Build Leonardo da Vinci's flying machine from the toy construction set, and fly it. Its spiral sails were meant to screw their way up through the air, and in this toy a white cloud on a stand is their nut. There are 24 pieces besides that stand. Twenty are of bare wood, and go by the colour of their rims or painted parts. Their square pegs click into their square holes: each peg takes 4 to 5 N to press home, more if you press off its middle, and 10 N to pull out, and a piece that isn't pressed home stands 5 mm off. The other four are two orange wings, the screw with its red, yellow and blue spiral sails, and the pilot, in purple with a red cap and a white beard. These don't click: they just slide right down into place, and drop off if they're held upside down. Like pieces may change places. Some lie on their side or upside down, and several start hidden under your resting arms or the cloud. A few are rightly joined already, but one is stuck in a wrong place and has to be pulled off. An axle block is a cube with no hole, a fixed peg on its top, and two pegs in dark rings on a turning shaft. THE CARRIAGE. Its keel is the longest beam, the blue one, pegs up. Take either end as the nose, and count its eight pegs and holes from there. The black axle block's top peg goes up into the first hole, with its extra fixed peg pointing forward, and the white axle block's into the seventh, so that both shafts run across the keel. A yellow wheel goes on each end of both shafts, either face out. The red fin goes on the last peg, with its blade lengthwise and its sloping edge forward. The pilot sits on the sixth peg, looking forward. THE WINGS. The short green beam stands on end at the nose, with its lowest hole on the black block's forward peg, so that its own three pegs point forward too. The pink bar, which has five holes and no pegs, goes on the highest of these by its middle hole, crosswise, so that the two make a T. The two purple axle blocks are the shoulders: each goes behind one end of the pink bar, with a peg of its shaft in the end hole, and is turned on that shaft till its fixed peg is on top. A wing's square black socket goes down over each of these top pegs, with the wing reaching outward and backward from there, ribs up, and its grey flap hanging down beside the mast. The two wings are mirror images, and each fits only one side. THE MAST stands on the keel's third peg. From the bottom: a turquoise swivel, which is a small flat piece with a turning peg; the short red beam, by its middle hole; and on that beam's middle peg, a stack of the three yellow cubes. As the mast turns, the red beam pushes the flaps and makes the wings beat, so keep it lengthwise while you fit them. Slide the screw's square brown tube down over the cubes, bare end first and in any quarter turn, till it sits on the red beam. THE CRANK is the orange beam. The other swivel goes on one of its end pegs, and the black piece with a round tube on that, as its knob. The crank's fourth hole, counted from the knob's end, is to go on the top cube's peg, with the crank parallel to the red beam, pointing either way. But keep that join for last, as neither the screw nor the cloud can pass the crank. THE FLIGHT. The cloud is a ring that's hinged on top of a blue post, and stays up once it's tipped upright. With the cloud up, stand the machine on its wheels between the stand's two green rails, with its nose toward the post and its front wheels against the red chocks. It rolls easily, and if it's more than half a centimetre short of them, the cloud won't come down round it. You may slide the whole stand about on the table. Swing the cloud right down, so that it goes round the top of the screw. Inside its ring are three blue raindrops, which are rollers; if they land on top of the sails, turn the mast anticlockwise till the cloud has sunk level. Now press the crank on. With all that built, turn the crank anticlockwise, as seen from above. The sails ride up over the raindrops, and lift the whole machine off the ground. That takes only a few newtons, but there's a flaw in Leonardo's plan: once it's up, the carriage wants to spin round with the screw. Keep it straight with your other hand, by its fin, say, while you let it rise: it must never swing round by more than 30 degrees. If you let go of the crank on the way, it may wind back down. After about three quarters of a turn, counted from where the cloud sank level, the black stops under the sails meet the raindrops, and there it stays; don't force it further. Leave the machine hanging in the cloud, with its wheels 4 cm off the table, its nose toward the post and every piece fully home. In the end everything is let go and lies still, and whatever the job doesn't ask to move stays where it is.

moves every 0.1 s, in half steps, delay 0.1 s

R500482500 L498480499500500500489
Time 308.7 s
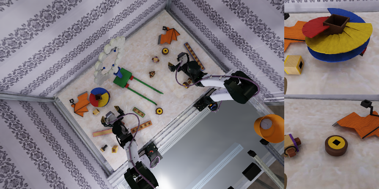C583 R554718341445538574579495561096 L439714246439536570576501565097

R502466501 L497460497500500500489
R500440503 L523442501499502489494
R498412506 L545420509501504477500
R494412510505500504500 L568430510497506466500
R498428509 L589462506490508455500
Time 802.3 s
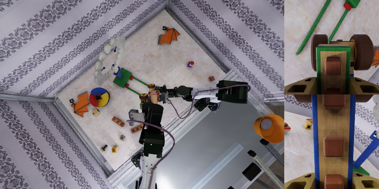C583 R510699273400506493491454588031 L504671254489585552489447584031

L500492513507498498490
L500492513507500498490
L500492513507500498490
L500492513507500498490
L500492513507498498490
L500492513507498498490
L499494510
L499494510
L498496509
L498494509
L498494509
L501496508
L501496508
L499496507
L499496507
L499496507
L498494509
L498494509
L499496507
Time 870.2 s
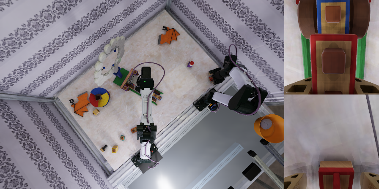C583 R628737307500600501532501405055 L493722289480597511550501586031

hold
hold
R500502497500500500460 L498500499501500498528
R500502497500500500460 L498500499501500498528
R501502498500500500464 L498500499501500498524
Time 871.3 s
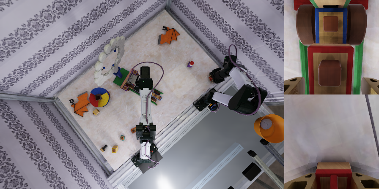C583 R628736307500600500531500405030 L492722290479597513550499587058

R468436489503472500490 L528408466497506497500
R463446485500470500490 L529414462497506497500
R463456479497468500490 L515414442498510496500
R465464476497468500490 L499406426501514493500
R464464478497464500490 L485398412505516491500
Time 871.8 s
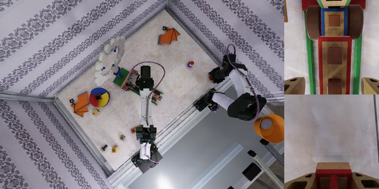C583 R623730306500600503543502410030 L492716288480597512551500586058

R476468485500474500490 L490412434508514491500
R476470485500474500490 L475428443511510491500
R473470485500470500490 L468446445509512489500
R466466485503464500490 L462452437507512488500
R468466486503464500490 L449444442513510490500
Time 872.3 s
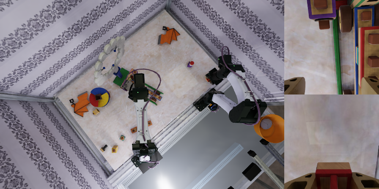C583 R617727303500600502559502419031 L485706275483598513556498583058

R469468484502464501490 L449440449518508491500
R469470484502464501490 L449444452519510493500
R469470484502462501490 L448452456519508493500
R469470484502462501490 L445458459519508493500
R469468487502462501490 L446462462521508494500
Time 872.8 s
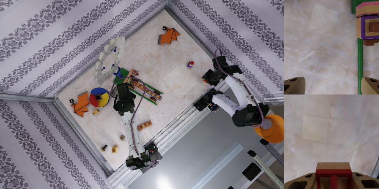C583 R610724300499600503577503436031 L468701264486597518555493583058

R469470487502464501490 L443464465521508497500
R469470487503464500490 L442464470523510498500
R469472484504464501490 L441464474523510501500
R470472486504464501490 L441466477524510502500
R472472487503464503490 L441468480525510505500
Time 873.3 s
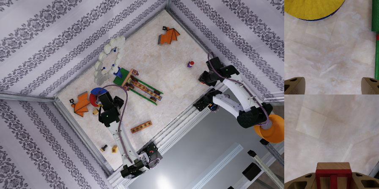C583 R604722298498600503588504452031 L452700256486596523554488583058

R472472487503464503490 L440468484525510505500
R471472488503462503490 L438468487525512508500
R468472486503462503490 L437468491525514511500
R468472486503462503490 L435474493524514509500
R468472486502464501490 L434478497522516511500
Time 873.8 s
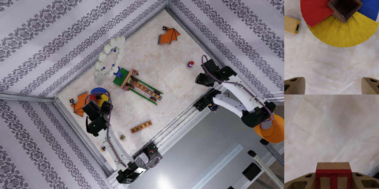C583 R597720296496600504596505473031 L435700250482594530554484582058

R469474484502464501490 L432486503522516511500
R468476486502464501490 L430494506521518512500
R468476486502464501490 L427502512518520513500
R466476485502464501490 L425502515520520514500
R465476486502462501490 L421496520520522517500
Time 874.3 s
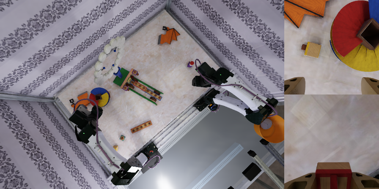C583 R590717292494600504600506497031 L417703245477590537559483579058

R463476485502462501490 L417488527520522520500
R462476486502462501490 L413482532522524524500
R459476487502464504490 L415482533522526524500
R456476487502464504490 L416486534522526524500
R452476486502462504490 L414488537521528525500
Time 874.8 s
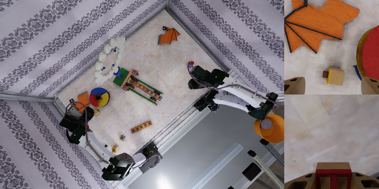C583 R584716289494600503598506517031 L402708244473586543566485573058

R446476486503462505490 L416488541521528525500
R442474485504462508490 L417490546519530527500
R438474487504462508490 L418492548518532528500
R435474487505464509490 L421494551518532528500
R423474483504460511490 L424496556518534528500
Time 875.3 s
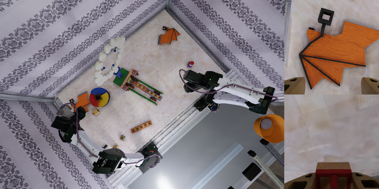C583 R575714285494600500592505538031 L384714247469581550576490564058

R411474478505456512490 L430498559517534527500
R425476484504464511490 L451488553515530523500
R420478483503464513490 L469484550516526518500
R415478481503464513490 L480480549516524516500
R413478476503464513490 L480476549514520514500
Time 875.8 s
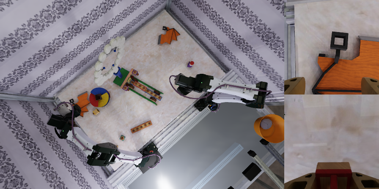C583 R563712281492600500581507558031 L373720252467576556585498553058

R407478474504464514490 L487476541514516512500
R405480473504464514490 L497476531512512507500
R399480470503464513490 L504472529512512505500
R398486469501464514490 L504472529512510505500
R404490472501468514490 L504472529513510503500
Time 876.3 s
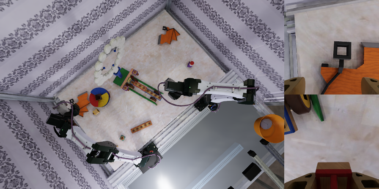C583 R545711274489599498566509575031 L370720255466575558587501550058

R415492473501470514490 L504472527513510503500
R436490483501478511490 L504472527513510503500
R445492485501482511490 L504472527513508503500
R449494486501484511490 L504474527512508505500
R449496486502484510490 L502474525512508505500
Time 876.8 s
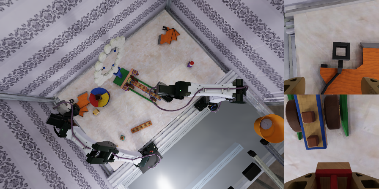C583 R536712271487599497558510581031 L371720255467574558587500549058

R453496487502484510490 L504474527512508502500
R458498491502486510490 L505476525512508502500
R465500495501488508490 L505476525512508502500
R467502496501490508490 L505476525512508502500
R470500496501492508490 L505476525512508502500
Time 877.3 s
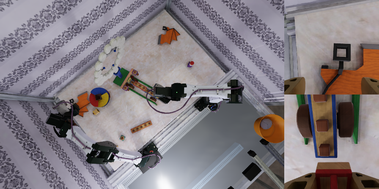C583 R533715269487599497554510584031 L370720255466574558587501549058

R473500495501492508490 L505476525512508502500
R477504496501492508490 L505476525512508502500
R480504496499492507490 L505476525512508502500
R483504496500492506490 L505476522509508502500
R488506495500494503490 L502480520507506504500
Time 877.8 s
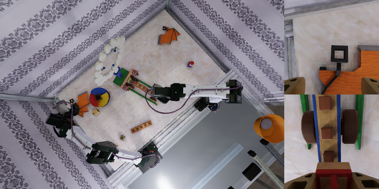C583 R530715269484599497553511584031 L371719256467573560588500548058

R491506495500494503490 L503490513
R493506496500494503490 L505498509
R493506496500494500490 L506500508
R493504496500494500490 L506502508
R493504496500494500490 L505502507
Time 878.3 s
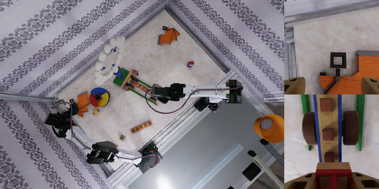C583 R530715269483599497553512584031 L370716257467571563588500547058

R493502496500494503490 L505502507
R493502496500494503490 L505502507
R493502496500494503490 L506502505
R493502496500494503490 L505502507
R494502495 L506502505
R494502495 L505502507
R494502495 L505502507
R495502496 L505502507
R494502498 L505502507
R495502496 L505502507
R494502498 L506502505
R494502498 L503502503
R495502496
R495502496
R494502498
R494502498
R494502498
R495502496
R494502498
R495502496
R497502497
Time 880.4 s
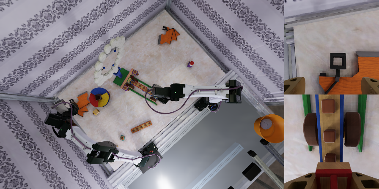C583 R529715269483598497551512585031 L370716257467570563589500547058

R497502497
R497502497
R495508496
R495514493
R495518493
R497518495
R495512496
R497508497
R497504497
